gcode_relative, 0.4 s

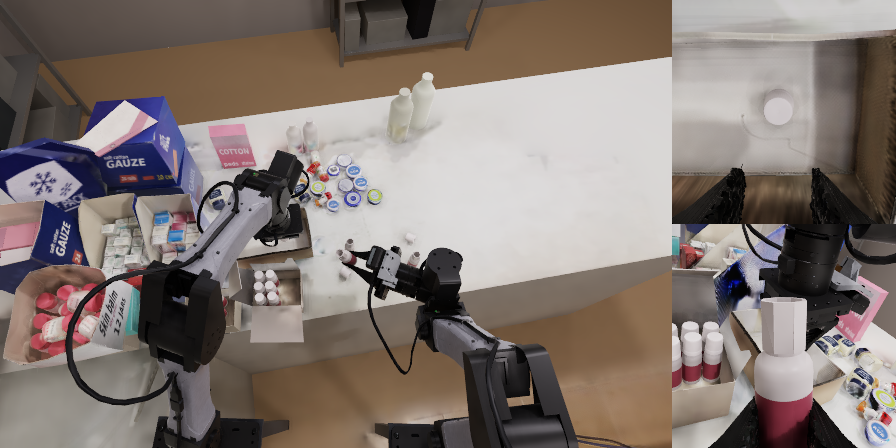R 329 -42 157, 38 92 -12, 90 -34 27, 21. L 419 113 77, 14 2 -99, 18 -98 0, 35. Camera 52 -23 878, 44 1 -90, 3 -100 0

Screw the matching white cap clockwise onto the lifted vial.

T1 G91 G1 X0.0 Y0.0 Z0.0 A0.0 B0.0 C0.0 S12.8
T2 G91 G1 X0.2 Y-0.2 Z0.7 A-0.2 B-0.4 C0.1 S36.2
